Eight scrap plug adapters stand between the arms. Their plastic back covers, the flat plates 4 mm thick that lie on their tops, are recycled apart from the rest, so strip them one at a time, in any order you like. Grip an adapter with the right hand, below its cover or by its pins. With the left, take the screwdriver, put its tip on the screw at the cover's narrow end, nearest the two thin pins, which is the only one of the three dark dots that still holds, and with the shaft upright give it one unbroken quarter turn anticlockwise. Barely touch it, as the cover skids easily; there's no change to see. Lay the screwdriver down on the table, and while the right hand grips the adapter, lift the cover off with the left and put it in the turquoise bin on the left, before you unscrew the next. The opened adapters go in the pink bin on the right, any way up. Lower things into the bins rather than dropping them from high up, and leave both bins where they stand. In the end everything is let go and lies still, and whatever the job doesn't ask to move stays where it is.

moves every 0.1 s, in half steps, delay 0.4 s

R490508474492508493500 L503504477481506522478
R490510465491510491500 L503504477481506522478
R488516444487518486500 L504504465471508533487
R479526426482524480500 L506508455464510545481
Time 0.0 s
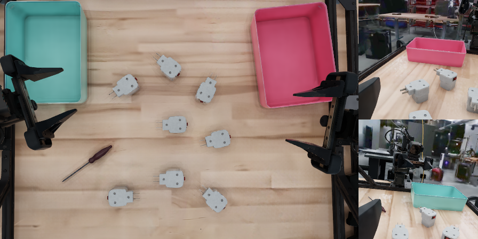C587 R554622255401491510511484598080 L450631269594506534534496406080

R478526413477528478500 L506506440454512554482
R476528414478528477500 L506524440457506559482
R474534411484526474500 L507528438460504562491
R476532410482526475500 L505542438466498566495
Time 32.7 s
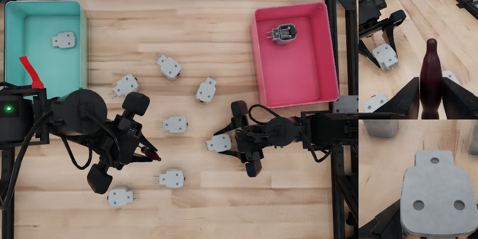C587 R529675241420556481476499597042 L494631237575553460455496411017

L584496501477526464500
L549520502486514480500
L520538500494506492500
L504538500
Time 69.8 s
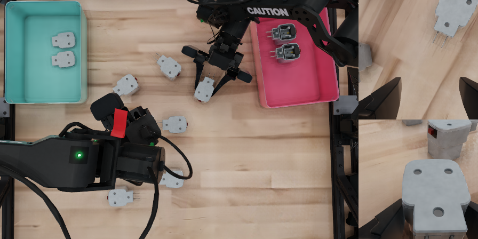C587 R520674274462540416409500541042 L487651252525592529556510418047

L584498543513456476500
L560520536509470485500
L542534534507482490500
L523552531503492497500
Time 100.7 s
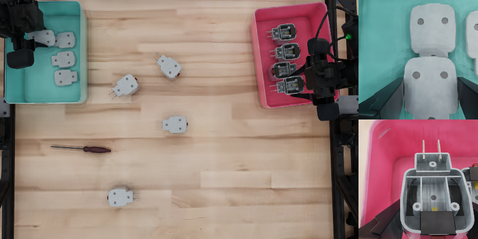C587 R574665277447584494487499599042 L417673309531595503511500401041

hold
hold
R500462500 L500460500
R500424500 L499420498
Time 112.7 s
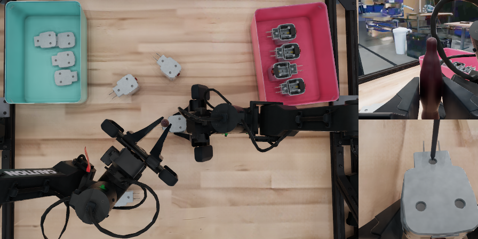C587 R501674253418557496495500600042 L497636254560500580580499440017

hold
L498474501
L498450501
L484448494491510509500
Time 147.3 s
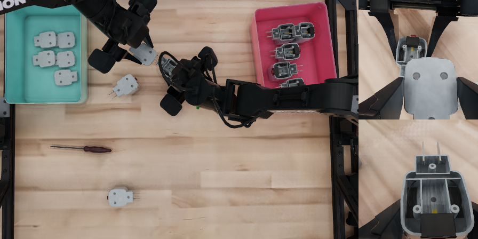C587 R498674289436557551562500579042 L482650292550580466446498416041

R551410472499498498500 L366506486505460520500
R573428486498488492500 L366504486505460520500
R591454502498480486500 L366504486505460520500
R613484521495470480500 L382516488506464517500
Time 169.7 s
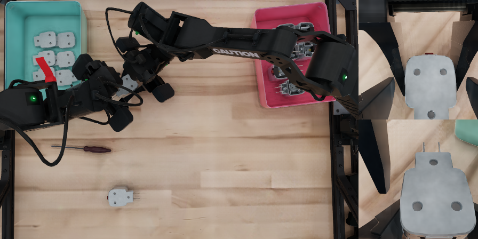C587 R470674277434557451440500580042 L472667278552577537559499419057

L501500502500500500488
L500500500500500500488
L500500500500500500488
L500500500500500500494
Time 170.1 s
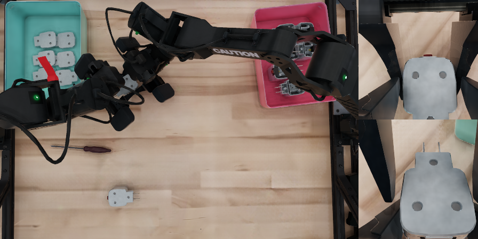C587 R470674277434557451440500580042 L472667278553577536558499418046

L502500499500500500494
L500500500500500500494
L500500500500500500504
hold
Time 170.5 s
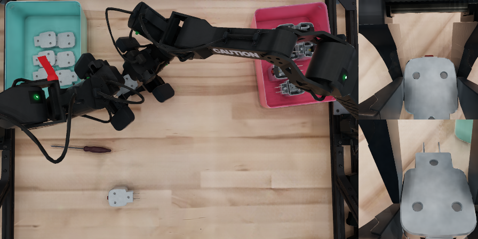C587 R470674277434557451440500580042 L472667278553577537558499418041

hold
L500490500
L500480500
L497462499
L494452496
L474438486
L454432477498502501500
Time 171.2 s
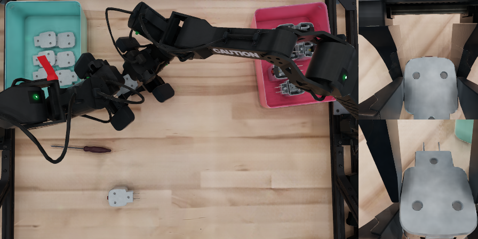C587 R470674277434557451440500580042 L472665278552577537558499418041

L426450505498514510500
L407472538495524518500
R510476507 L394492562494534525500
R521454512 L389500570493536527500
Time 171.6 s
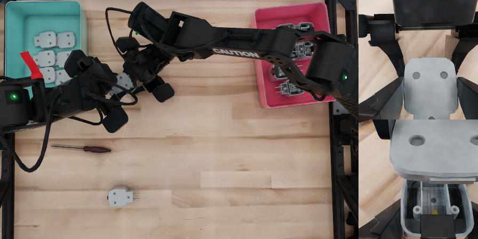C587 R470674277434557451440500580042 L469656276553577536557499418041

R528436518 L387502576493538527500
R531430519 L387500576493538527500
R540420526 L396510570492534526500
R548408529 L406518565493532523500
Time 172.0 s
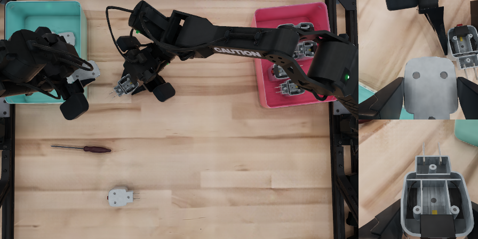C587 R472670278434558451440500580042 L447650287546586522540502408041

R573428524502506495500 L438546542494520516500
R591450520502510490500 L464566527498512510500
R613482512504514485500 L486578508498504505500
R626500506506516484500 L495576504
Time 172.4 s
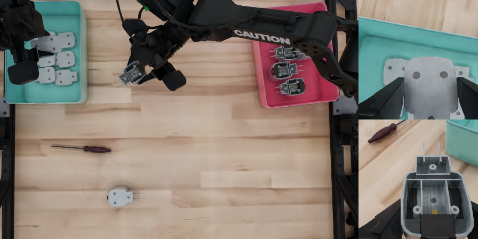C587 R478657283434557451440500580042 L428651299536593508519501402041

R631508504508518483500 L501560502
R632506506508518483500 L501544502
R632504506507518481500 L500522500
R632506506507518481500 L499508498
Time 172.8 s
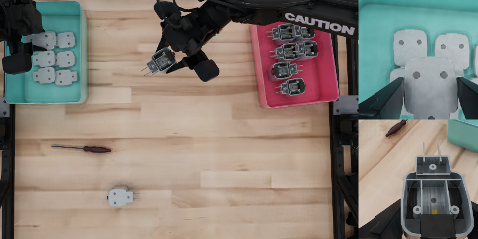C587 R498647286435563457446502584042 L422664304531595503511500401041

R632506506507518481500
R632506506506518484500
R632504506505518482500
R634504505507518481500
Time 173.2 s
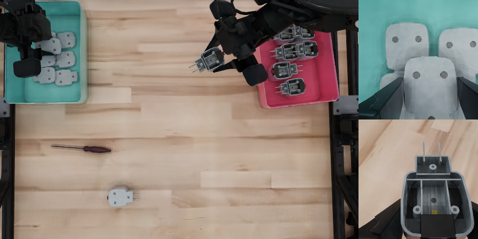C587 R524648287439573469458503591042 L422672304531595503511500401041

R633504503507518481500
R633506503507518481500
R629506503506518484500
R624508503506516484500
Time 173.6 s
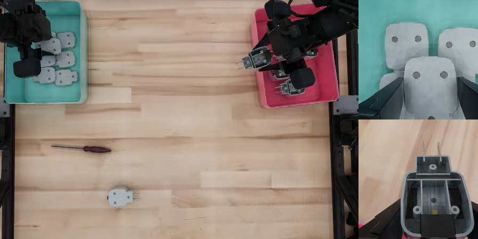C587 R554648288446582481471503596042 L422672303531595503511500401041

R588534504506512489500
R552558503503506492500
R520568500
R506564499
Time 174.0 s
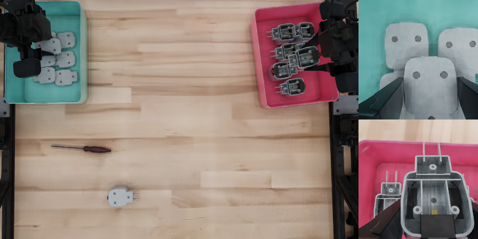C587 R577649289453588490482501598042 L422672303531595503511500401041

R500552500
R500540500
R500520500
R500508500
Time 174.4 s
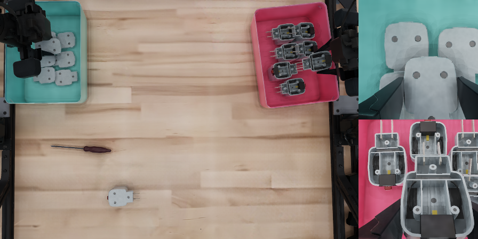C587 R587659289457590494486500599042 L422672303531595503511500401041

hold
hold
hold
hold
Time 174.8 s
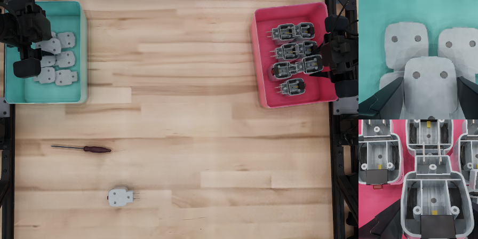C587 R587666290456590494486500599042 L422672303531595503511500401041

R500500500500502500514 L500502500500500500514
R500500500500502500509 L500502500500500500511
R499500498500500500506 L500500500500500500507
hold
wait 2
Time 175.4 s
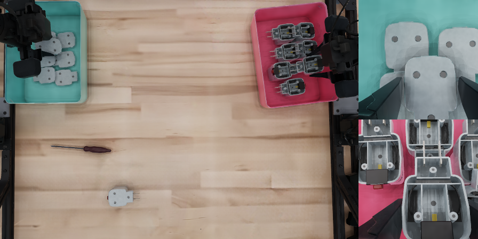C587 R587666290456590494487500599048 L422672304531595503511500401048

R502462499 L500458500
R502424499 L500416500
R494412492499500503500 L503400492
R484420485 L505408482
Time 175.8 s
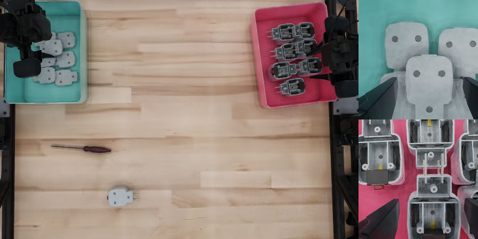C587 R587666290456590494486500599051 L422672304531595503511500401052

R452448463500500509500 L522442448501504506500
R424474440498502514500 L536472415501508511500
R406492424496504520504 L549496390500510513494
R400496420497504521500 L551502380498508514494
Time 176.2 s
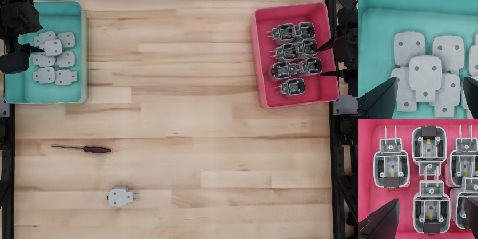C587 R586653289456590494486500599051 L422657303531595503511500401052

R396498418497502521506 L553504375498508514492
R396498418499502522500 L552504377499508516495
R396498418499504522505 L552504377499510516494
R397498419498504521500 L552504377499510516500
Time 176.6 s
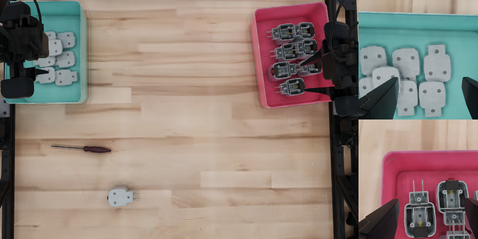C587 R571648277447585494488500599053 L430651286523597502505501400049

R396496418497504521500 L551504376499510516494
R396496418497504521500 L551504376499508516500
R396496418497504521505 L542516404499506512500
R396496418498504521505 L529530429500506509500
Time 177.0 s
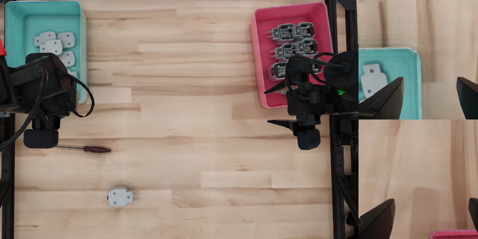C587 R550648260435576494490499599059 L440652261511599500499500400041

R396496418498502521506 L515548465
R396496416497502521500 L507558486
R395494418497504521505 L502540499
R396492416497502521500 L500514500
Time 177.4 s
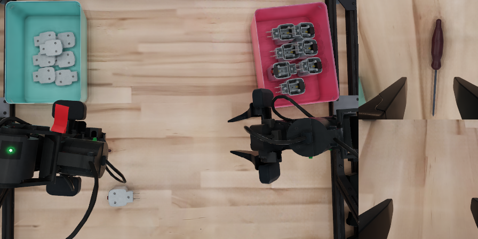C587 R529648244425566495492499600063 L449655240501600500493500400036

R397494419498504521500
R399494419498504521500
R414510432497502517500
R427522446498500514500
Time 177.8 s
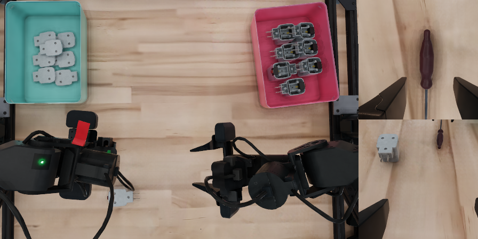C587 R508647227416554495494499600069 L450663237500600500492500400036

R446542468500502509500
R460554481
R473566493
R476568496
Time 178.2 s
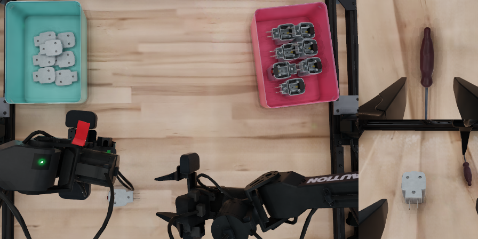C587 R489649213410543496495499600070 L450663237500600500492500400036

R488544497
R495512498
hold
hold
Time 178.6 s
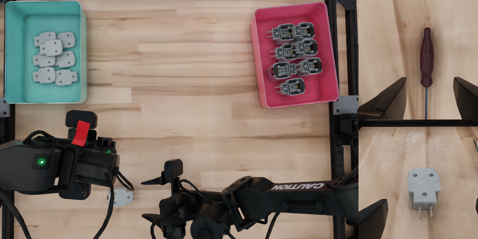C587 R482660209409541497497499600070 L450663237500600500492500400036

hold
hold
hold
R483514497499496503500 L500524500
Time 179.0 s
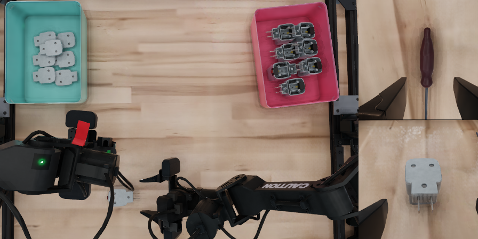C587 R481664210409541497497499600070 L450663237500600500492500400036

R466528493499494503500 L500548500
R459532492500494500496 L499556498
R462528493 L500552500
R465520496500498500494 L500540500
R468518497 L498532501
R469514499500498500495 L500522500
R470512496 L500516500
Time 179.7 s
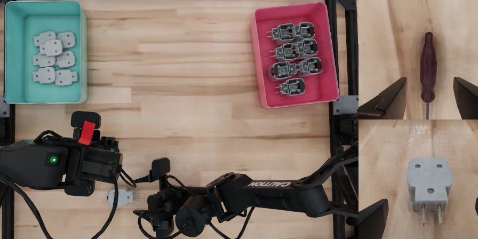C587 R474669208409540494493500600067 L450673237500600500492500400036

R481508498500500500488 L500508500498498501494
R493502499500500500488 L498504501498498501494
R500502500500500500488 L498500501500500500488
R498500501500500500488 L497502499500500500488
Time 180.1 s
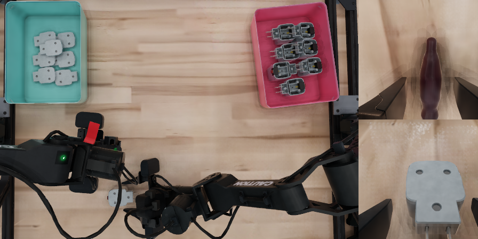C587 R468672208409540493492500600062 L450677237500600500492500400036

R502502499500500500488 L497502499500500500488
R500500500500500500488 L497500499500500500488
R502502499500500500488 L497500499500500500489
R499500498500500500494 L500500500500500500491
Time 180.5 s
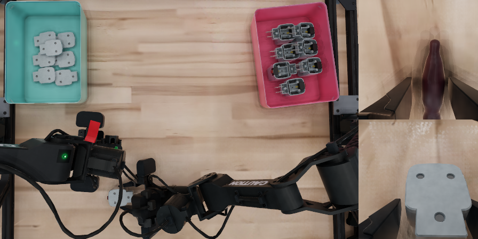C587 R467673207409541493492500600047 L450678237500600500493500400025

R501500502500500500494 L500500500500500500494
R500500500500500500494 L500500500500500500494
R501502502500500500504 L500500500500500500504
hold
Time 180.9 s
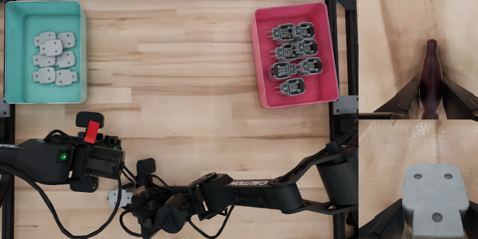C587 R467673207409540493492500600042 L450678237500600500492500400017

hold
hold
L500464500
L498430501
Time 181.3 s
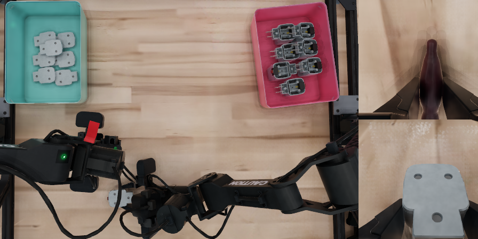C587 R467673207409540493492500600042 L450678237500600500492500400017

L505412496496506491500
L507416490493512484500
L519420480487524466500
L525422473481532454500
L528426470478538446500
L529424467475540445500
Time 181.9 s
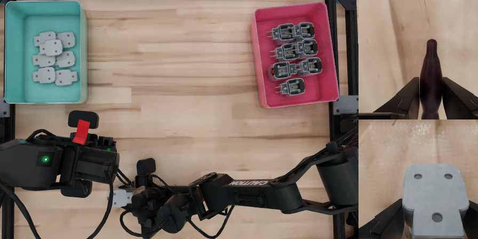C587 R467673207409540493492500600042 L450665236503600498490498401017

L527426468475540445500
L527426468475540445500
L526434466475538450500
L524440467474538453500
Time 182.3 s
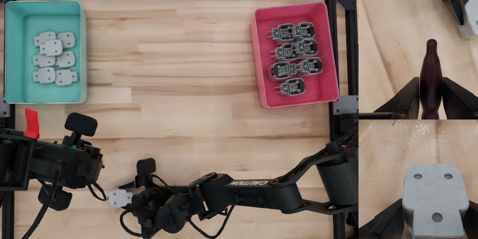C587 R467673207409540493492500600042 L455650231531593480466491406017

L524448467472536458500
L524456467471536460500
L524466467470536468500
L524472467469536470500
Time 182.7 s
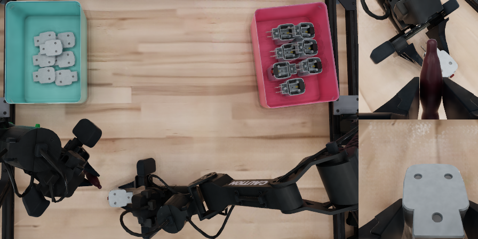C587 R467673207409540493492500600042 L461637224552571452439492421017

L524476467466536474500
L523484468467534476500
L522488470467534480500
L522492470469532481500
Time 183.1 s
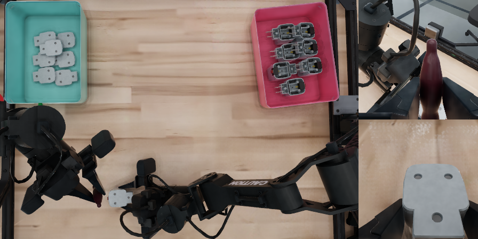C587 R467673207409540493492500600042 L467628216551540424418495443017

L521498473473530484500
L518508476476526487500
L509524487485516491500
L504538494493506494500
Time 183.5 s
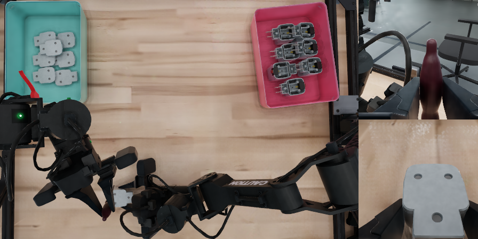C587 R467673207409540493492500600042 L471626211537516409408496462017

L502540499
L502534499
L502516499
L500504500
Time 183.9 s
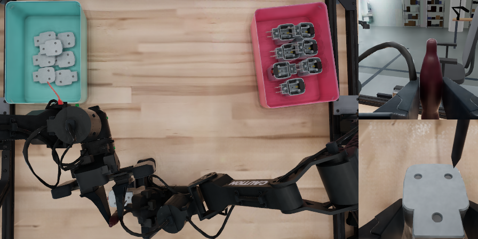C587 R467673207409540493492500600042 L474629207524500403403500476017

hold
hold
hold
hold
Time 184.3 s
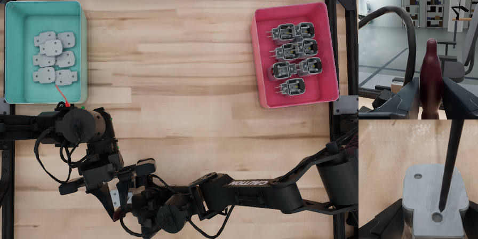C587 R467673207409540493492500600042 L474634207524500403403499476017

L499502498
L498504496
L497510499
L500514500
L500510500
L500506500
L500502500
hold
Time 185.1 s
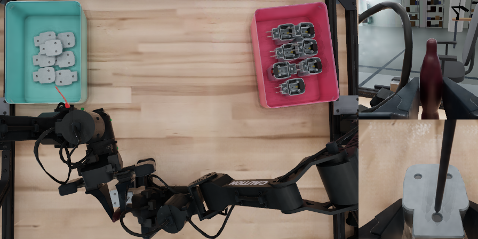C587 R467673207409540493492500600042 L474635206524500403403500476017

hold
L500502500501490502500
L501500502499480503500
L501500502498472501500
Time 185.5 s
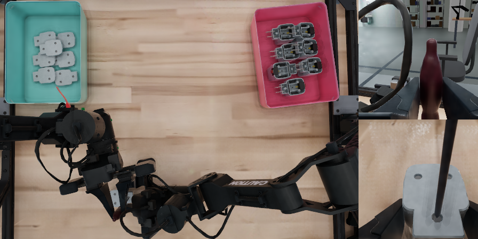C587 R467673207409540493492500600042 L474636206524500403403500476017

L501500502498468501500
L503500501498464501500
L503500501498462501500
L501500502498460501500
L502498504498458501500
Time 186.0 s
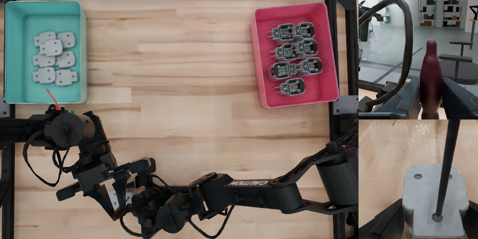C587 R467673207409540493492500600042 L474636206538500407407500462017

L502500504498456501500
L502500504497454499500
L502498504497452499500
L502500504496452502500
